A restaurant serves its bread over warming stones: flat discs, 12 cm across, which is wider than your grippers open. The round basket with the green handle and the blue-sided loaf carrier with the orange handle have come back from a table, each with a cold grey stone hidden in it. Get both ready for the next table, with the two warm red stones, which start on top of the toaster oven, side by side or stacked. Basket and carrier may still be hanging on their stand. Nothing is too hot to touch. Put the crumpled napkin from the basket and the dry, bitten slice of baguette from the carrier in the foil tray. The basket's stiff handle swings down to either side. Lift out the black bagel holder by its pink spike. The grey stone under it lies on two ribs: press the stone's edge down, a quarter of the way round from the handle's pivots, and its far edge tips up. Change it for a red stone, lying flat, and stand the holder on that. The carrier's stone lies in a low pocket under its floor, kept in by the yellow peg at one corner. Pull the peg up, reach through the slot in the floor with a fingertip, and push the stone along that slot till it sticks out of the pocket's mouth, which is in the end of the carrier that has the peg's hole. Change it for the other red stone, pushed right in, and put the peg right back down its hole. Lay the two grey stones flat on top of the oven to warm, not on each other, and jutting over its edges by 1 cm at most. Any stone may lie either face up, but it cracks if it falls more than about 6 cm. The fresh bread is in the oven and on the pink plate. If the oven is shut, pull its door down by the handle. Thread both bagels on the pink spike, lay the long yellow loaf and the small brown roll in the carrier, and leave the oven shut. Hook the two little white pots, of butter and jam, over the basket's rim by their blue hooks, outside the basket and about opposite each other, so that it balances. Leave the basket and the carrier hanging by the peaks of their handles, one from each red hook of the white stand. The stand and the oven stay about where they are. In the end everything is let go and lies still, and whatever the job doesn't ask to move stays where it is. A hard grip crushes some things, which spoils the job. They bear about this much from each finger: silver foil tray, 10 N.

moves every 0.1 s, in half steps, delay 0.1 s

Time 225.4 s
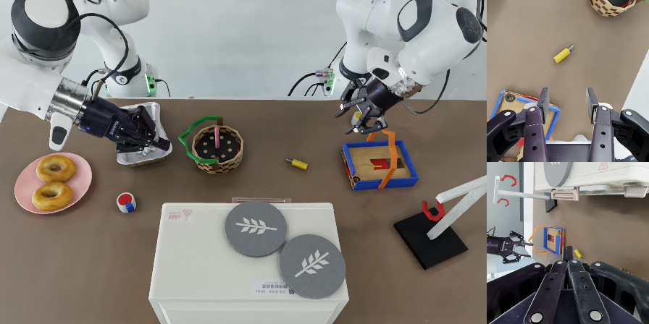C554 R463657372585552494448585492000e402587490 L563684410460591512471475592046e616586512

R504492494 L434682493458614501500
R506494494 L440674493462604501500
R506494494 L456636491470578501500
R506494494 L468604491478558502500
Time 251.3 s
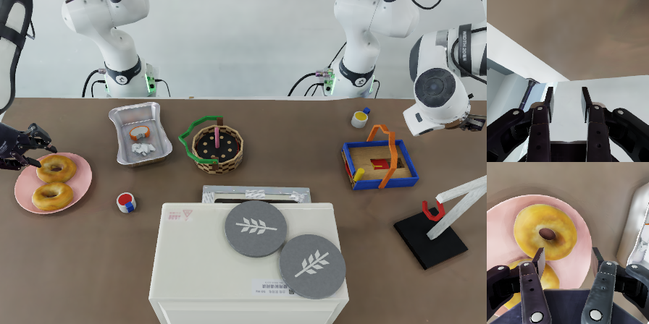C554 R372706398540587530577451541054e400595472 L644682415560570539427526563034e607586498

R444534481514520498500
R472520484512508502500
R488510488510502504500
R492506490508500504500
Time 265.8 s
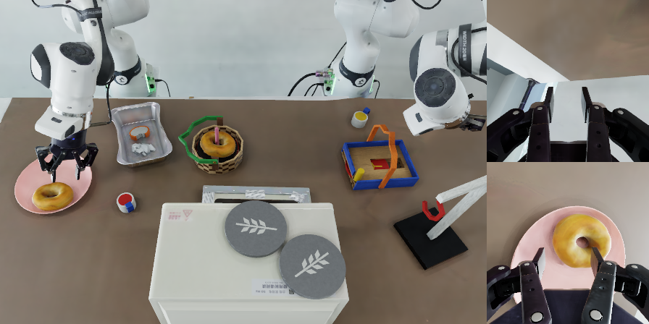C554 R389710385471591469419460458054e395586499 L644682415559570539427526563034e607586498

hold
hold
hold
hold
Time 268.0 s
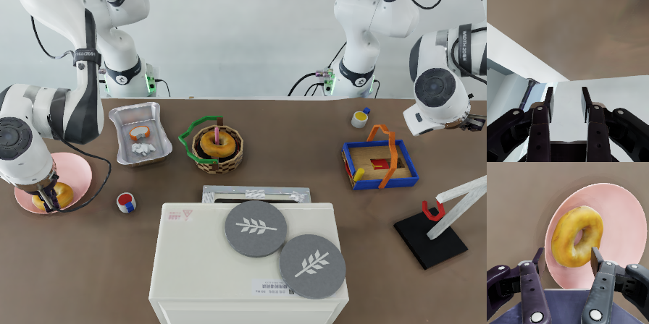C554 R385708370478594527457466584054e410600464 L644682415559570539427526563034e607586498

R514504496502522490500
R516496502502512490500
R518496506502510490500
R518496506502508490500
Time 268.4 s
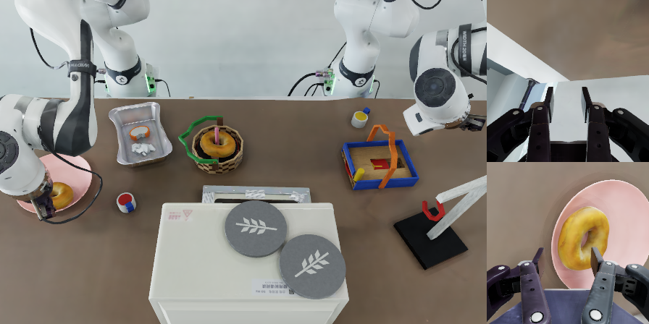C554 R384709369480594529462466586054e410603461 L644682415559570539427526563034e607586498

R516498506502508492500
R510500504502506494500
R506500502502504496500
R504502502
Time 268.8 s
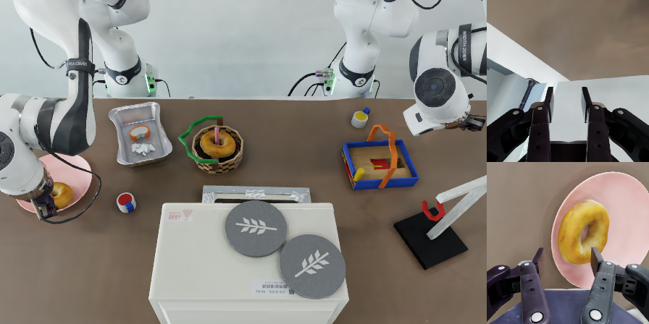C554 R386709370484594530464466587054e410603461 L644682415559570539427526563034e607586498

R504502500
R504502498
hold
hold
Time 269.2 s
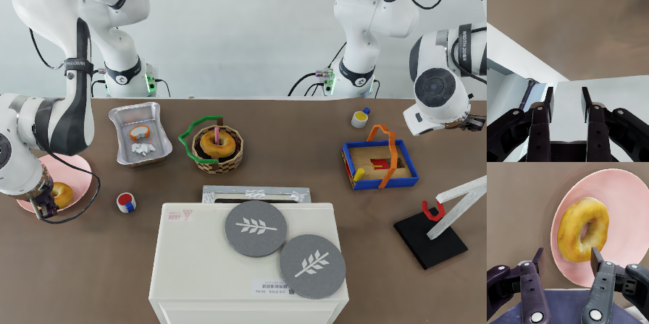C554 R386709370485594530464466587054e409603461 L644682415559570539427526563034e607586498

hold
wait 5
R496514506
R494528510
R492546516
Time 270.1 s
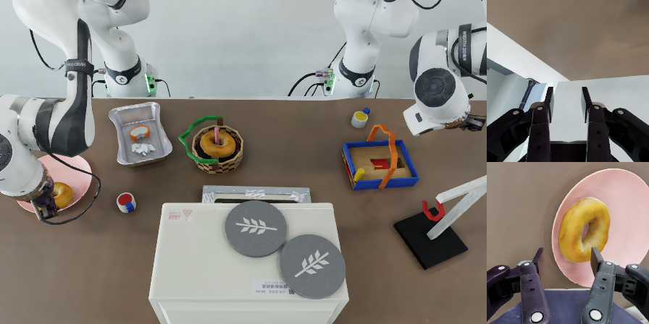C554 R386710370485594531464466587054e410603460 L644682415559570539427526563034e607586498

R490560520
R492560520
R494554520
R498534516
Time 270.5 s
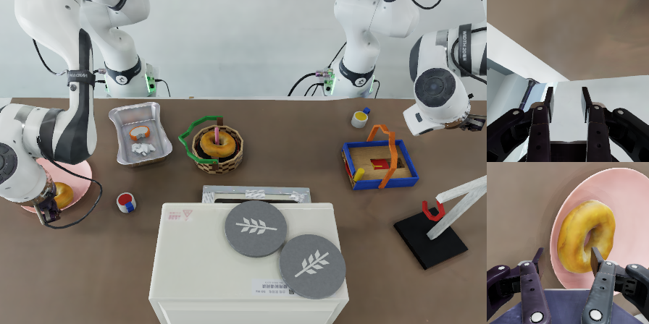C554 R385717372484593532465464586054e410605458 L644682415559570539427526563034e607586498

R502518512494498498500
R504508508494498496500
R504504508494498496500
R504504508
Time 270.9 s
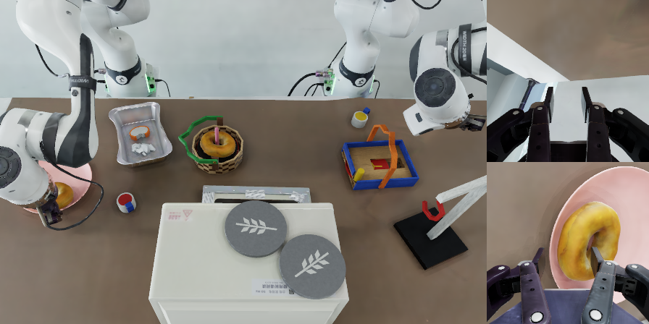C554 R384719372484593532465464586054e410605458 L644682415559570539427526563034e607586498

R504504510
R504502510496498496460
R504498512498498498460
R504492510498498498460
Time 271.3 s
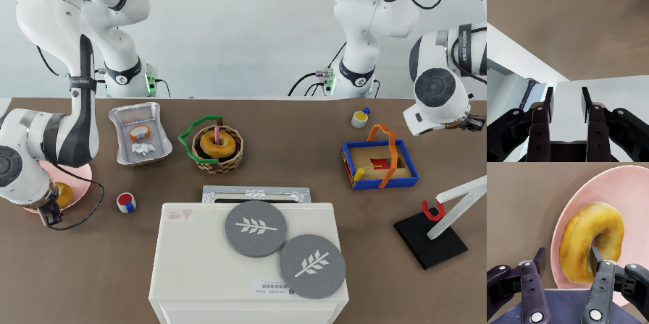C554 R384721372484594531464466587045e410605458 L644682415559570539427526563034e607586498

R504492506500498498462
R502498506500500500465
R502502504502500500466
R502478502502500500466
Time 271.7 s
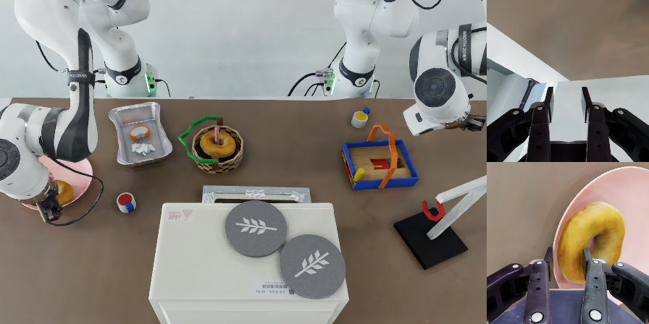C554 R384719373485594529463467587034e409603460 L644682415559570539427526563034e607586498

R500452502
R506418504
R508388504502498502490
R538388515502490504490
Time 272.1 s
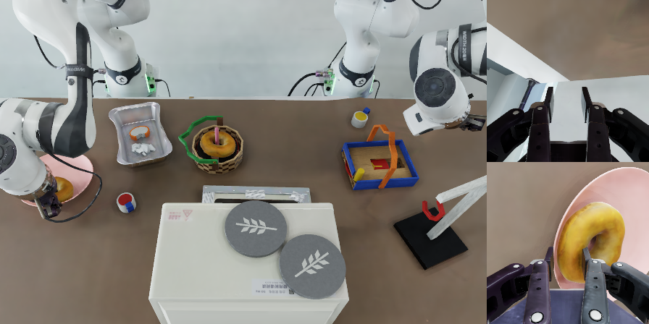C554 R385714374487595530463468587032e409601462 L644682415559570539427526563034e607586498

R564402523504482508468
R609430542504470510470
R639454558506464514471
R657466575506462516472
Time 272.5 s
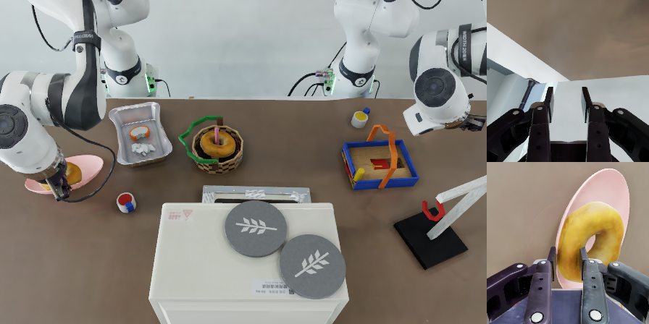C554 R401701379484594529452467581027e410595471 L644682415559570539427526563034e607586498

R659468583506460516472
R655464585506460516490
R649462583506460516490
R647460578504462516490
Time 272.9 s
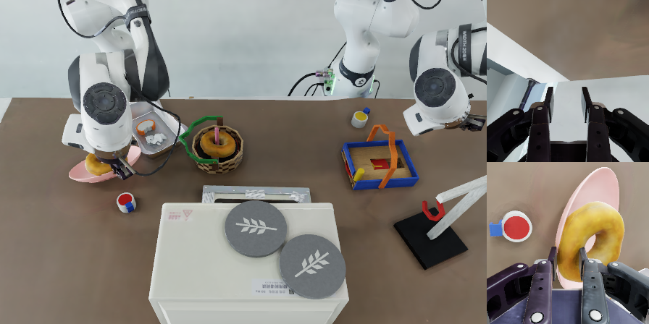C554 R426699391475593528438463569026e413592479 L644682415559570539427526563034e607586498

R647462572504462516490
R649464569504460516490
R649462565504460516490
R651460559502460516490
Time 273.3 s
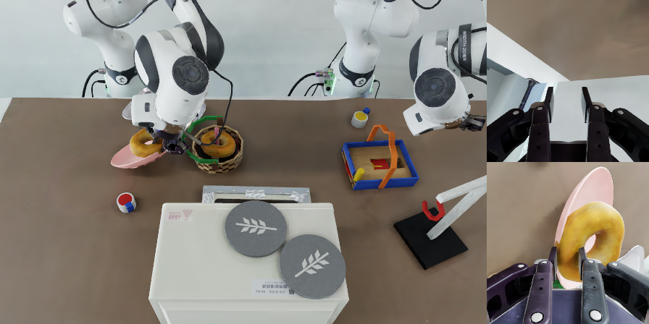C554 R456695407466591525424458550026e419591484 L644682415559570539427526563034e607586498

R657458551502462516490
R657462541500464514490
R655468533500466514490
R630482514500474514490
